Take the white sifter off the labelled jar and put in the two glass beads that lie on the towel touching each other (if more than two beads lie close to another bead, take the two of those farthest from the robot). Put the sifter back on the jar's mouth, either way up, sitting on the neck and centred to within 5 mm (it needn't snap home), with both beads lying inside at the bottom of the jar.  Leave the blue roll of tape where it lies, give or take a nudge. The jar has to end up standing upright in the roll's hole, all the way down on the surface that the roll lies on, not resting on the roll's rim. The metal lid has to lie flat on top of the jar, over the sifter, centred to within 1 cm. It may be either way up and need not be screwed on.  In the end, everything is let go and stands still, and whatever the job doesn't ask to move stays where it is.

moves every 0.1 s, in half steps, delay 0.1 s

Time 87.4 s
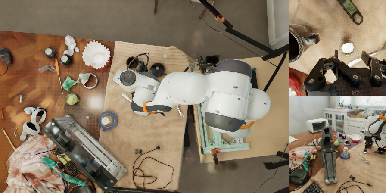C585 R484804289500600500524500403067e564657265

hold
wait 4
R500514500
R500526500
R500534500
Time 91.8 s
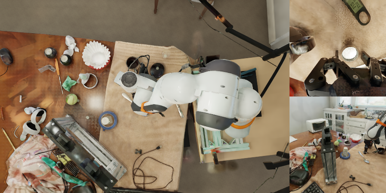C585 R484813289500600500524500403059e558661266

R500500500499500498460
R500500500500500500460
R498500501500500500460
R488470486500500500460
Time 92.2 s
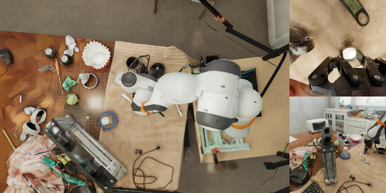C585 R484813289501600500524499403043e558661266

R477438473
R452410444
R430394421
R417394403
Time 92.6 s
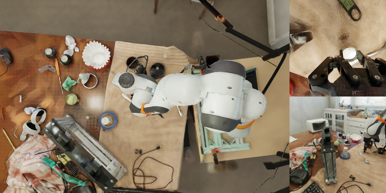C585 R481806285501600498524498403043e561659264

R410404395
R417428406
R422446422
R429460435
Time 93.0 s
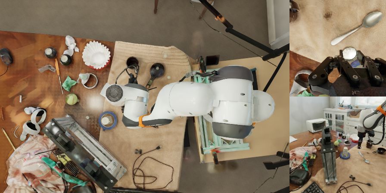C585 R470790269500600498524498403043e566656260

R444476456
R441482456
R437486451
R428486440
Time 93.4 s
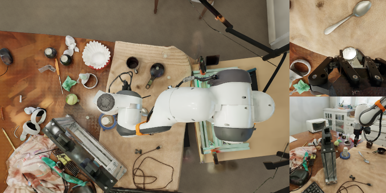C585 R464783260500600497524498403043e566656257

R436492450
R435500448
R436508452
R438512455
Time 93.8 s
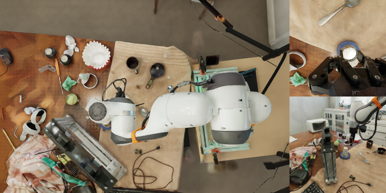C585 R457779252500600497524498403043e563658255

R447516466
R453526472
R458532478
R462536480
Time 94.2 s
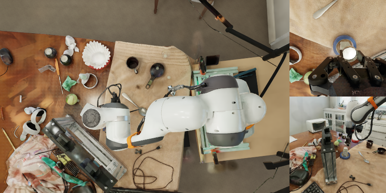C585 R452779246500600497524498403043e559660254

R466536482
R470530486
R472530489
R475532492
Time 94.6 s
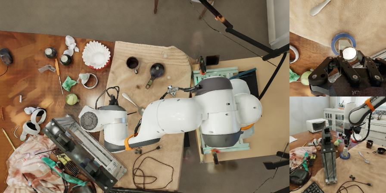C585 R450781244501600498524497403043e556662253

R476534494
R476536494
R475532495
R475528495
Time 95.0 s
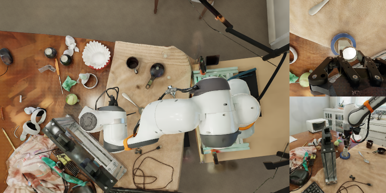C585 R450783243502600498524497403043e555663253

R475522495
R476520497
R476518497
R476520497
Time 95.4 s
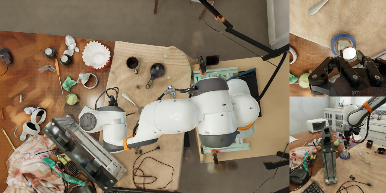C585 R450784243502600498524497403043e554663253

R478518495
R483516496
R489510499
R496502501
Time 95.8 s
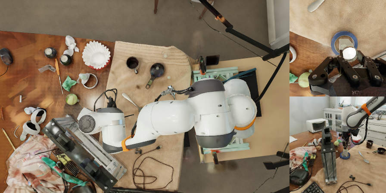C585 R447787243501600500524499403043e552665252

hold
R503498503
R504498502
R504498502
R504498502
R504498502
R504498502
R504498502
R504498502
R504498502
R504498502
R504498502
R504498502
R504498502
R504498502
R503498503
R503498503500500500520
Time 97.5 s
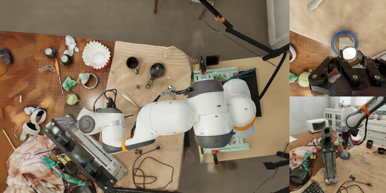C585 R447787243501600500524500403043e552665252

R501498502500500500520
R500498500500500500520
R502498499500500500514
R502488499
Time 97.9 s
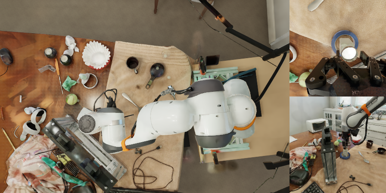C585 R447787243501600500523500403061e552665252

R502476499
R502450499
R502428499
R507404499
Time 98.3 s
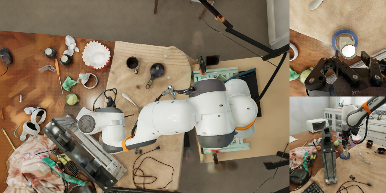C585 R446784243499600500523500403063e553664252

R507386499
R504412499
R504446499
R502480499
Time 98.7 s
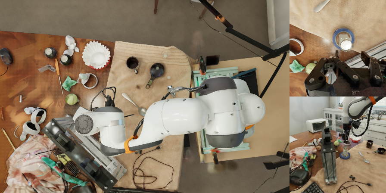C585 R447769243498600499524500403063e559660253

R502502499502500493500
R500508497502500493500
R499506498500500494500
R495506497
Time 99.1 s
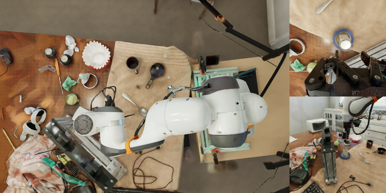C585 R448767243499600500524500403063e560659253

R492504497
R492502497
R492500497
R495498497
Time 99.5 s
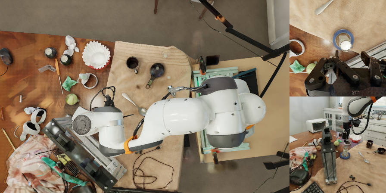C585 R447768243500600500524500403063e559660253

hold
hold
hold
hold
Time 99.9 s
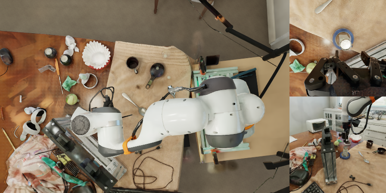C585 R446768243500600500524500403063e559660253

hold
hold
hold
hold
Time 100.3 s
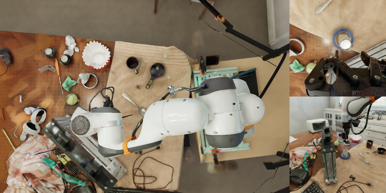C585 R446768243500600500524500403063e559660253

hold
hold
hold
hold
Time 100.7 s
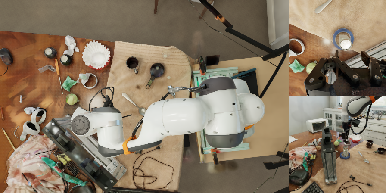C585 R446768243500600500524500403063e559660253

hold
hold
hold
hold
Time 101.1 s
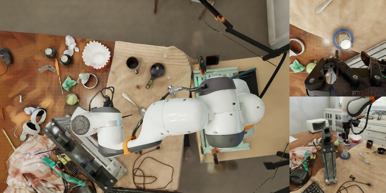C585 R446768243500600500524500403063e559660253

done
